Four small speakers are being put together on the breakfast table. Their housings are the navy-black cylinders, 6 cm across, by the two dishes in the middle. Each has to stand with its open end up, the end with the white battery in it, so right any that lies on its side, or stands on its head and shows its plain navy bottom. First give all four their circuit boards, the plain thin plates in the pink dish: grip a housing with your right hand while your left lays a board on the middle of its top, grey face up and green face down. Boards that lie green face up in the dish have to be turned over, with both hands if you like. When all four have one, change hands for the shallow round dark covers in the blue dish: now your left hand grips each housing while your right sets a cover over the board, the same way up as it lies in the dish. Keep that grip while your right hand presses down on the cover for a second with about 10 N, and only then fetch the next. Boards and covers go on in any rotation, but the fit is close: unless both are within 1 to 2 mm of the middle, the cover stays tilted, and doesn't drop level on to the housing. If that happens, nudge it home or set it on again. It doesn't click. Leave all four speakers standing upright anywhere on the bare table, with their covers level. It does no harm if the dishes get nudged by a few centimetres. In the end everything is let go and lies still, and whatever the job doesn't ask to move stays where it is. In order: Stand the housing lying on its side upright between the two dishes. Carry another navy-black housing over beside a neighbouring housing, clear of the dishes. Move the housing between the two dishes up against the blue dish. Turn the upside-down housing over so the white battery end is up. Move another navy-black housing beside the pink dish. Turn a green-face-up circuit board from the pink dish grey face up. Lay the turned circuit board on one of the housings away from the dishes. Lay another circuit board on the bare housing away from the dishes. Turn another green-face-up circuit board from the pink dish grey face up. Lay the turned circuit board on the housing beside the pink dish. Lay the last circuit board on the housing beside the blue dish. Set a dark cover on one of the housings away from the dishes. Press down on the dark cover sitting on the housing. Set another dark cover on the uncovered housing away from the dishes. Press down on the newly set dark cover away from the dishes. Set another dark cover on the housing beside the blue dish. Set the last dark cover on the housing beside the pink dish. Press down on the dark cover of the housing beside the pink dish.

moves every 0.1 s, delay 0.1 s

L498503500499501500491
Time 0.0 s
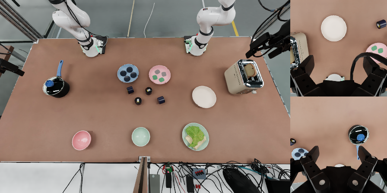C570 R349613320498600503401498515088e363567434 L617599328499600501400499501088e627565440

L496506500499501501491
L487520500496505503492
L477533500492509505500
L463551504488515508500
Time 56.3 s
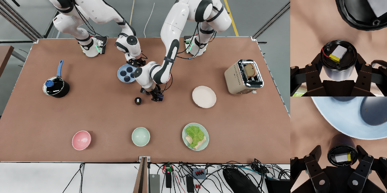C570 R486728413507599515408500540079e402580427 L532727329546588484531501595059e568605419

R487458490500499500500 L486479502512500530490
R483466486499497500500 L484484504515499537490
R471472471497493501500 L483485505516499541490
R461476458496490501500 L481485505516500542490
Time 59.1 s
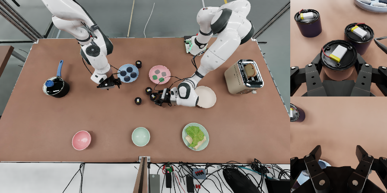C570 R440697337503599486401500484079e380570429 L515728331420554528532498595060e614609385

hold
hold
hold
hold
hold
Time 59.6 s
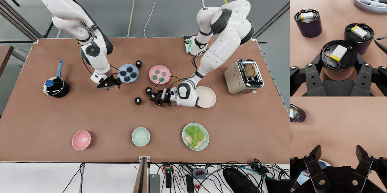C570 R441697337503599486401500484079e380570429 L515728331420554528532498595060e614609385

hold
hold
hold
hold
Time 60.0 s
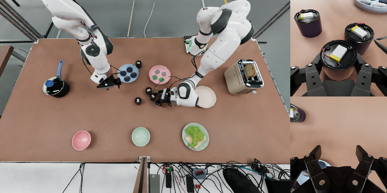C570 R441697337503599486401500483079e380570429 L515728331420554528532498595060e614609385

hold
hold
hold
hold
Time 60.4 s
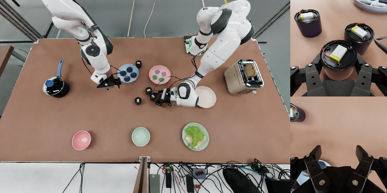C570 R440697337503599486401500483079e380570429 L515728331420554528532498595060e614609385

hold
hold
hold
hold
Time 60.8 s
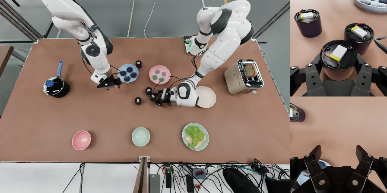C570 R440697337503599486401500483079e380570429 L515728331420554528532498595060e614609385

hold
L500498500
L500497500
L500494500
L500491500
L500491499
L499491497499500501490
L498491493498500502490
L496491489497500503490
L495491487497500504490
L494491484496500505490
L494491484496500505490
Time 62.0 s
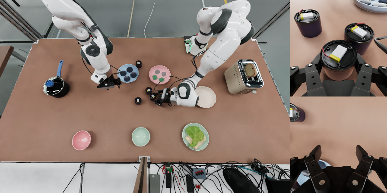C570 R440697337503599486401500483079e380570429 L515728331420554528532498595060e614609385

L494491484497499505490
L494491484497499505490
L494491484497499505490
L494492484498499505490
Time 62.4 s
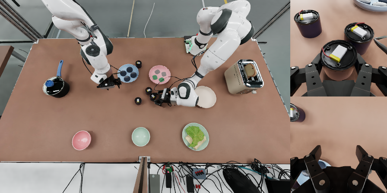C570 R440697337503599486401500483079e380570429 L515728331420554528533499594059e614609385

L494494484498499505490
L494496484498499505490
L494499484498499504490
L494500484498499504490
L494501484498499504490
L494501484498499504490
L494501484498499504490
L494501484498499504490
L494501484498499504490
L494501484498499504520
L494501484498499504520
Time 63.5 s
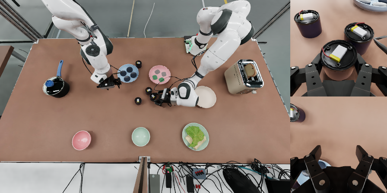C570 R441697337503599486401500484079e380570429 L515728331420553528533499595059e614610384

L494501484498499504520
L494499484498499504513
L494494486498499504500
L495490489498499503500
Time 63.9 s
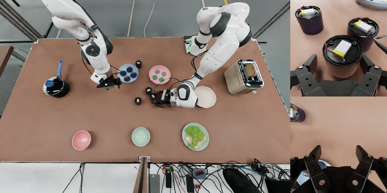C570 R440697337503599486401500484079e380570429 L514732329419553527532501595079e614613383

L496487493499500503500
L497486495
L498486495
L498486496
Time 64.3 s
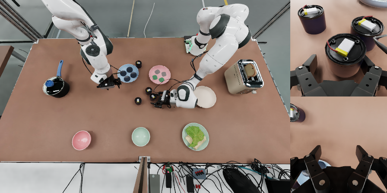C570 R440697337503599486401500484079e380570429 L514732328419552526532501595079e614614382

L498486496
L498486496
L498485496
L503477494
L507469494
L517453493
L525439494
L530431495
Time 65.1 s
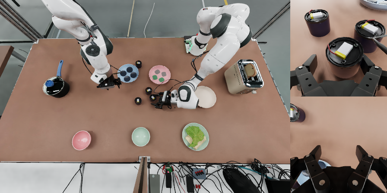C570 R440697337503599486401500484079e380570429 L515726324417550525531504595079e616611383

L532430500
L526448508502501497500
L519467514503501496500
L513483518503501496500
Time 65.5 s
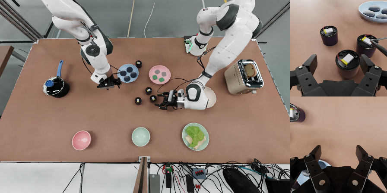C570 R440697337503599486401500484079e380570429 L521711320416549523530506595079e620604387

L509491518503502496500
L508493515503501497500
L508491512503501497500
L508490510502501497500
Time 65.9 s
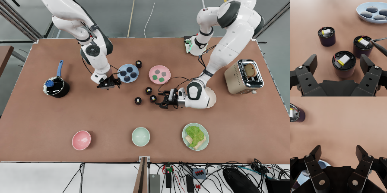C570 R440697337503599486401500484079e380570429 L521711322417549524531505595079e620602388

L508490510502501497500
L508490510502501497500
L508490510502501497500
L508490510502501497500
L508490510502501497500
L508490509502501497500
L507491508502501498500
L507494506
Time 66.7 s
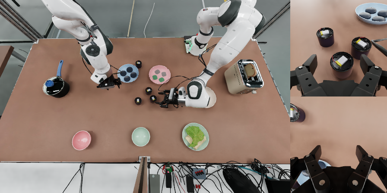C570 R440697337503599486401500484079e380570429 L522709323417550525530504595079e620600389

L506498504
L505501503
L504501502
L503501502
